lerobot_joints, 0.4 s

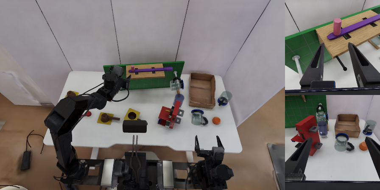R joints 1 1 -1 1 0 1, 120 -330 217, 100 -1 -2, -1 -100 0, 97. L joints -34 108 -63 -31 12 -3, 440 76 292, 89 -36 -27, -37 -93 0, 44. Camera -170 -31 992, 57 2 -82, 3 -100 0
{"right_j1.pos": 0.6, "right_j2.pos": 0.8, "right_j3.pos": -1.0, "right_j4.pos": 1.4, "right_j5.pos": -0.1, "right_j6.pos": 0.7, "right_grip.pos": 100, "left_j1.pos": -33.7, "left_j2.pos": 107.5, "left_j3.pos": -63.0, "left_j4.pos": -30.8, "left_j5.pos": 11.8, "left_j6.pos": -3.1, "left_grip.pos": 45}

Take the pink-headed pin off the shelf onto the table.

{"right_j1.pos": 0.6, "right_j2.pos": 0.8, "right_j3.pos": -1.0, "right_j4.pos": 1.4, "right_j5.pos": -0.1, "right_j6.pos": 0.7, "right_grip.pos": 100, "left_j1.pos": -34.1, "left_j2.pos": 107.6, "left_j3.pos": -64.3, "left_j4.pos": -29.6, "left_j5.pos": 11.6, "left_j6.pos": -2.8, "left_grip.pos": 44}
